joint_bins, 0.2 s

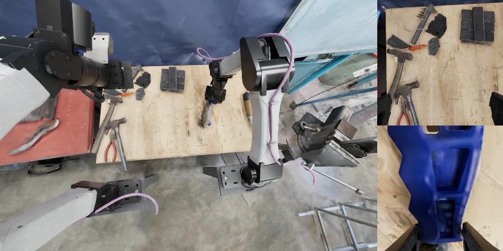R joints 4 149 85 -33 -1 24, 380 -212 29, -11 2 -99, -35 -94 2, 38. L joints -14 81 63 -43 -4 -8, 341 168 359, 49 -5 -87, -8 -100 1, 90. Camera 63 2 741, 26 -9 -96, -13 -99 6

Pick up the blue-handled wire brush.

125 125 121 132 126 153 0 119 142 123 148 123 122 255
